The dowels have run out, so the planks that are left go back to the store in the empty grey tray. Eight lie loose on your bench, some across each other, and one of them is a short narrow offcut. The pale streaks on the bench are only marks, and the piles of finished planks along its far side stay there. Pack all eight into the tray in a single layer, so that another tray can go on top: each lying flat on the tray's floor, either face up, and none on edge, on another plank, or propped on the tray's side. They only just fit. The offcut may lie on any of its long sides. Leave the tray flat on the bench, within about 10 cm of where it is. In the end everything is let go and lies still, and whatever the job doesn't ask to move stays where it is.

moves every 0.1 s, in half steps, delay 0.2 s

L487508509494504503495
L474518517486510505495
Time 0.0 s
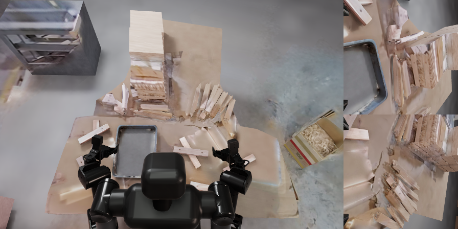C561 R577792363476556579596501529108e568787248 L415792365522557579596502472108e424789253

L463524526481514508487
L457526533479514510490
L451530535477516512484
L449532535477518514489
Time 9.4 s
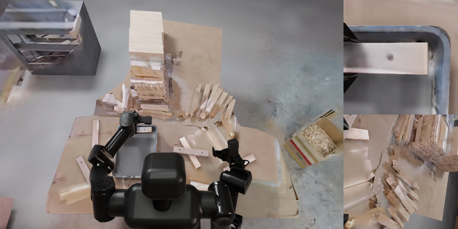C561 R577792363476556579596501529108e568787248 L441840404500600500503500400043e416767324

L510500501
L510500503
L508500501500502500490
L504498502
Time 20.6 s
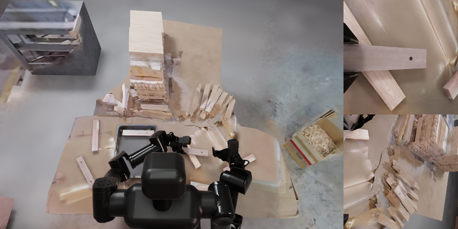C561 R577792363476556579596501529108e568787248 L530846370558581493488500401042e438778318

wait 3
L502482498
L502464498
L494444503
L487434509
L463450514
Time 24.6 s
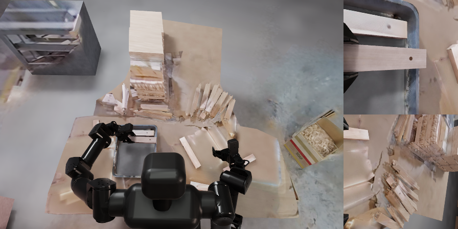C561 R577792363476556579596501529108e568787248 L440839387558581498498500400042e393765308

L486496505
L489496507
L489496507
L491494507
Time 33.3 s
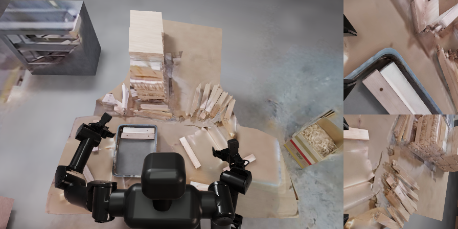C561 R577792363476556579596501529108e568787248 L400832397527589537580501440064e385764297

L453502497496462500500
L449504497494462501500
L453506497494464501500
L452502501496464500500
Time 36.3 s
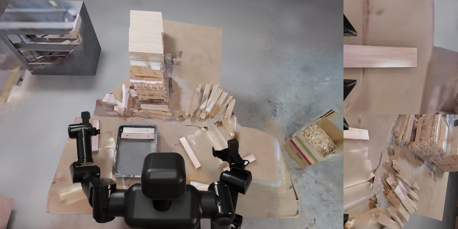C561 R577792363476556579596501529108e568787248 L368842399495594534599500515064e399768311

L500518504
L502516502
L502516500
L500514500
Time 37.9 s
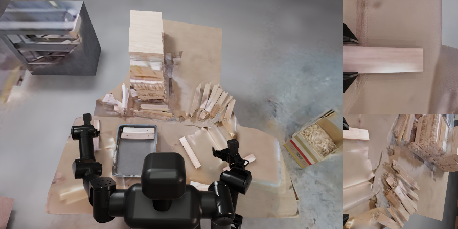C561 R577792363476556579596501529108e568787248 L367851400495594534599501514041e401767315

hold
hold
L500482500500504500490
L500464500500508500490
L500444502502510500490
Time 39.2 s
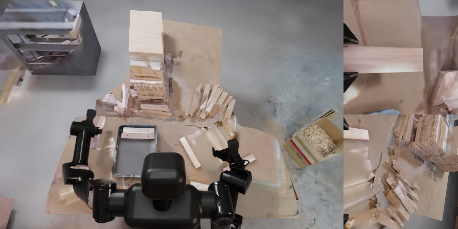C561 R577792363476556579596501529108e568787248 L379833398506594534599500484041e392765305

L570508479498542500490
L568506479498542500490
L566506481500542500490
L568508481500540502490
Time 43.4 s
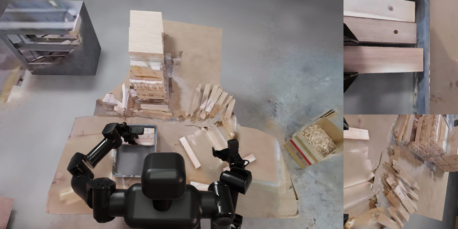C561 R577792363476556579596501529108e568787248 L444844385534594499498500400041e394764310

L500508502
L500510504
L500510504
L499506506
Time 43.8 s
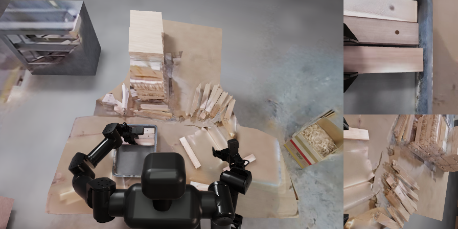C561 R577792363476556579596501529108e568787248 L444846386534594499498500400041e395765311

L501504508
L501502510
L501502510
L501500506
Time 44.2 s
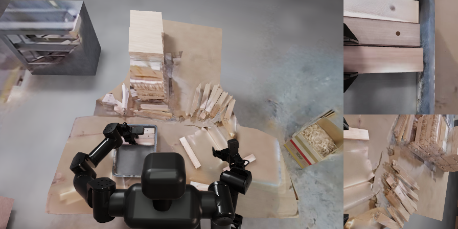C561 R577792363476556579596501529108e568787248 L444847387534594499498500400041e396765311

hold
hold
hold
L498498502500502500514
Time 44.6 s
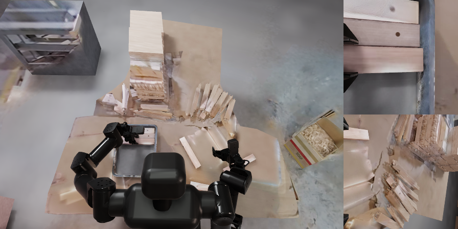C561 R577792363476556579596501529108e568787248 L445848387534594499498500400041e397766312

L498498502500502500509
L500500502500500500507
hold
hold
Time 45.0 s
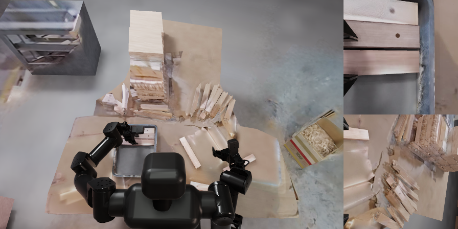C561 R577792363476556579596501529108e568787248 L444847388534594499497500400049e397765312

L498502498
L498484498500502500500
L498466496500506502500
L489450493500510504509
L481444490500512504509
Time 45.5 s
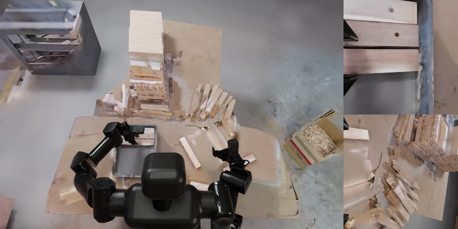C561 R577792363476556579596501529108e568787248 L445845387534594499496500400049e396765312

L461460478501514506507
L450476467503516506500
L441490458501518506500
L441496454499518506500
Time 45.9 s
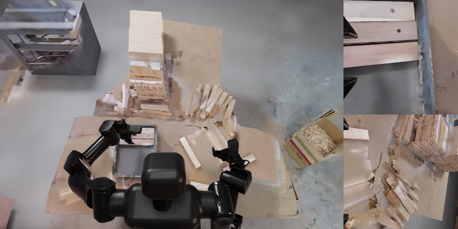C561 R577792363476556579596501529108e568787248 L439836384531595496487500401058e390760310

L439496454501516508500
L441496454501516508500
L441498454501518506505
L441498456501518506505
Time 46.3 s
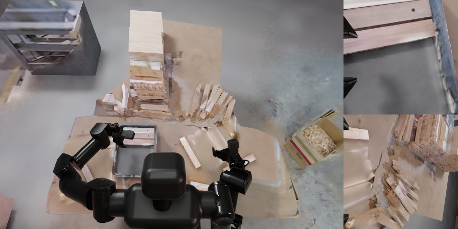C561 R577792363476556579596501529108e568787248 L427834376526596494475501403058e382754304

L439500454501516508505
L441498454501518506500
L441500454501518506500
L439502456503516508500
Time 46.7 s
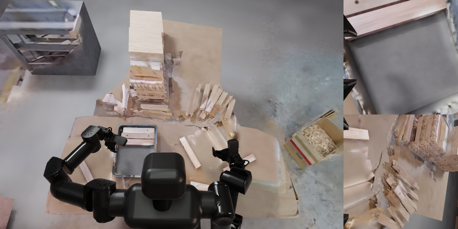C561 R577792363476556579596501529108e568787248 L416833368521598492463501407063e376748298

L441502454503518508500
L441502452501518506500
L439504454501518506500
L437506456503518508500
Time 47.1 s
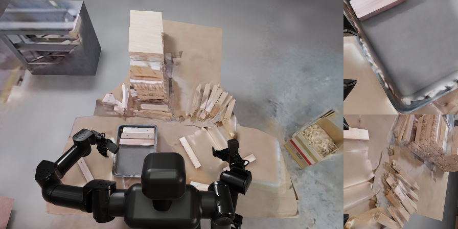C561 R577792363476556579596501529108e568787248 L404833360515599493451501413064e371741292

L439506454503518506500
L439506452503518506500
L437508454503518508500
L439508454503518506500
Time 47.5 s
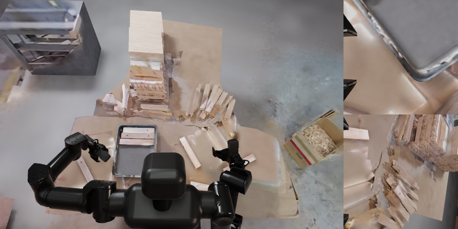C561 R577792363476556579596501529108e568787248 L392833352510599494440501420064e368734287

L441508454503518506500
L437508452503518506500
L464506468500510504500
L467504471500508504500
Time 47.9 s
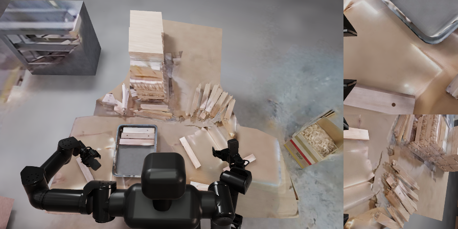C561 R577792363476556579596501529108e568787248 L380835344505600497429501429064e366728283

L467504473502512502500
L460504468500512504500
L478504480500506502500
L484504482500504502500
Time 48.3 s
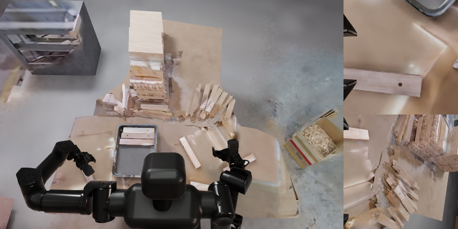C561 R577792363476556579596501529108e568787248 L372835339502600498424501436064e365725281

L482504482500506502500
L480504482
L484502486500504500500
L487502487
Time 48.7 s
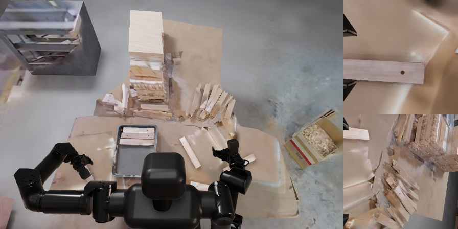C561 R577792363476556579596501529108e568787248 L369836336501600499421500439064e365723280

L489502487500504502500
L491502489
L491502489
L491502489500504500500
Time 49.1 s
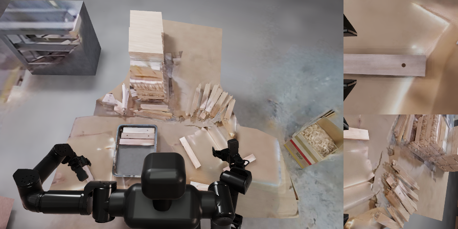C561 R577792363476556579596501529108e568787248 L366836335500600500419500441064e365722280

L491502489
L495502492
L499502494
L500502496
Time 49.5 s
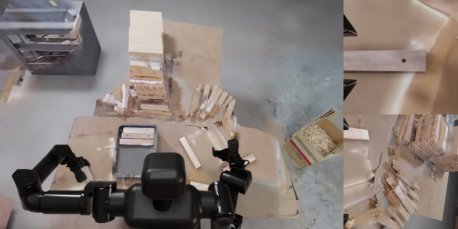C561 R577792363476556579596501529108e568787248 L365836334500600501418500442064e365721279

L500502496
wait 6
L500522498
L498542498
L500532498
L496526498
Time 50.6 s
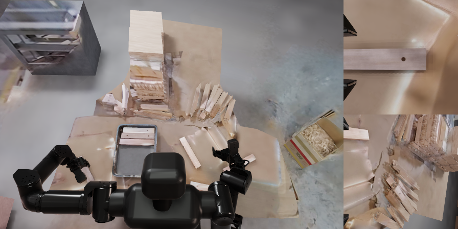C561 R577792363476556579596501529108e568787248 L364839333500600500418500443064e365723280

L496528500
L500532498
L498520500
L498516500
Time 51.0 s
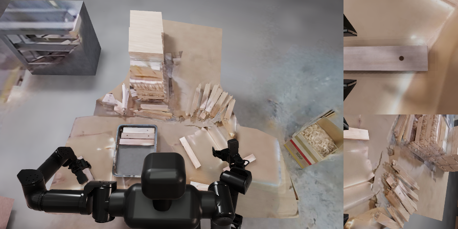C561 R577792363476556579596501529108e568787248 L364845333500600500418500443064e366727281

L498514502
L500514500
L500512500
L500512500
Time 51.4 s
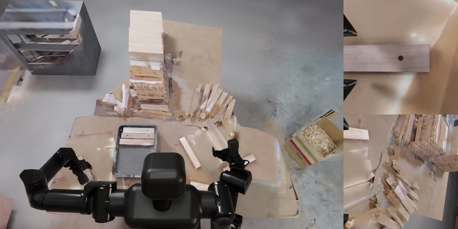C561 R577792363476556579596501529108e568787248 L364849333500600500418500442064e366730282

L500512500
L498510500
L498508500
L498504502500498500463
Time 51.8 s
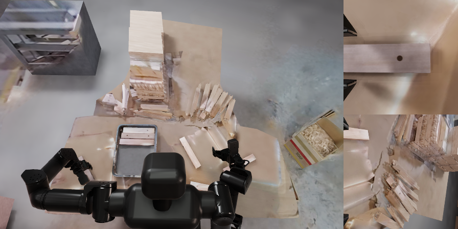C561 R577792363476556579596501529108e568787248 L364851333500600500418500442064e366732283

L500502500500498500463
L500500500500498500473
L500500500500500500485
L500500500500500500485
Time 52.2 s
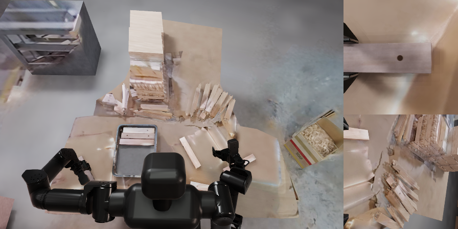C561 R577792363476556579596501529108e568787248 L364852333500600500419500442042e367732283

L500500500500500500485
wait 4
L500484500500498500490
L500466500
L498446502500494502490
L501438506500492500490
L517436508502492500490
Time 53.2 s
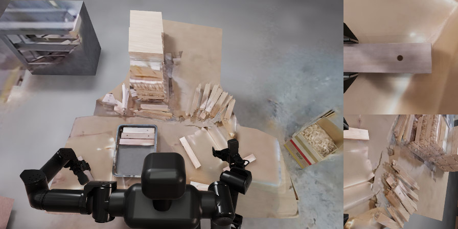C561 R577792363476556579596501529108e568787248 L364848332500600499420500441042e366729282

L529438509502492500490
L551458509502488500490
L561476510502482500490
L573492502500482500490
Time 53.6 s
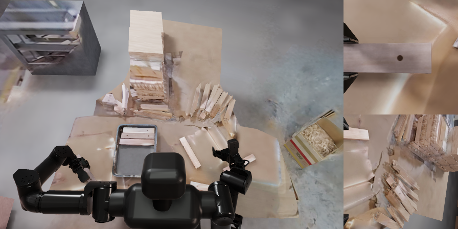C561 R577792363476556579596501529108e568787248 L368836333500600499424500435042e365721279

L570498501500482500490
L572502500500482498490
L570502501500480498490
L572504500500480498490
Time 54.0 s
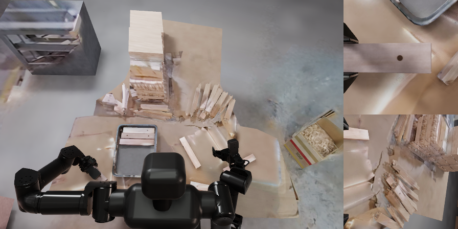C561 R577792363476556579596501529108e568787248 L381835334500600500434500425042e365719278

L574504500500482500490
L574504500500482498490
L576504500500482498490
L572504500498480498490
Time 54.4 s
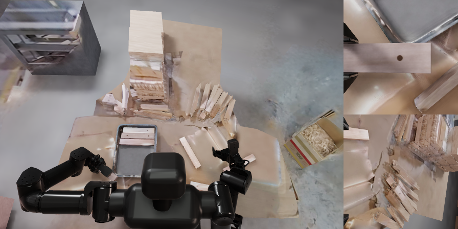C561 R577792363476556579596501529108e568787248 L395836335500600500446500416042e365722279

L576504500498480498490
L573504502500480498490
L577504502502480498490
L572504500500480498490
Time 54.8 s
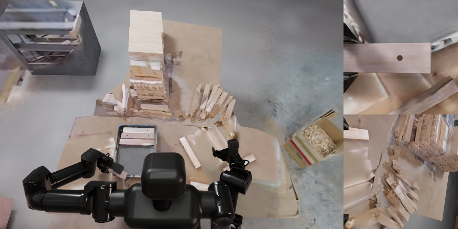C561 R577792363476556579596501529108e568787248 L409837335500600500459500409042e366730282

L574504500500480498490
L573506502500480500490e528578513
L576506500500480498490e535582512
L570506499500480496490
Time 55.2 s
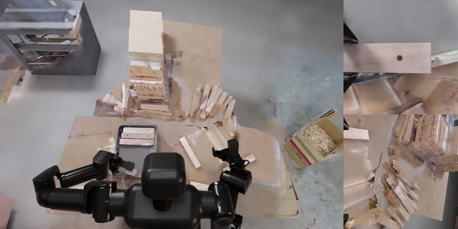C561 R577792363476556579596501529108e568787248 L422838336499600500473500404042e370741285

L557504502500484498490
L546502501500488498490
L526500503500492498490
L521500504500494500490
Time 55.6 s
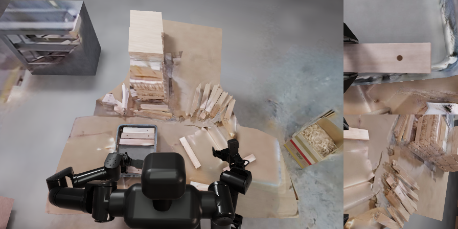C561 R577792363476556579596501529108e568787248 L435839336500600500486500401042e376755288

L521500504500492500490
L524500503500494500490
L517500504500494500490
L515500505
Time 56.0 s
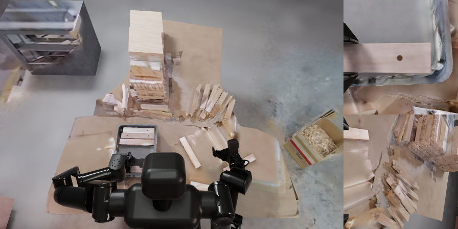C561 R577792363476556579596501529108e568787248 L439840336500600500491500400042e379759290

L510498503500496500490
L510498503
L510498503502496500490
L510500503
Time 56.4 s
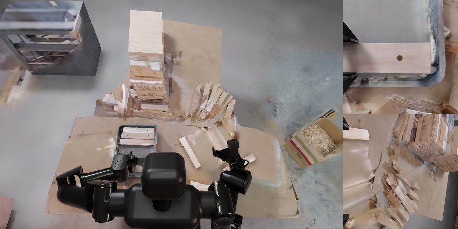C561 R577792363476556579596501529108e568787248 L442840336500600499494499400042e382762291

L508498503
L504498504
L498498504
hold
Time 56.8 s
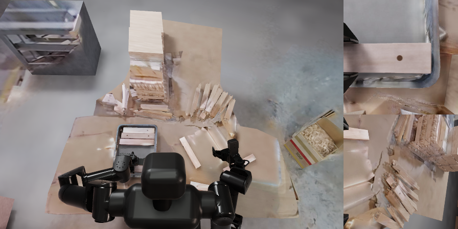C561 R577792363476556579596501529108e568787248 L444840336501600500495500400042e383763292

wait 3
L501500506
L501504508
L503508510
L503512510
L503516506
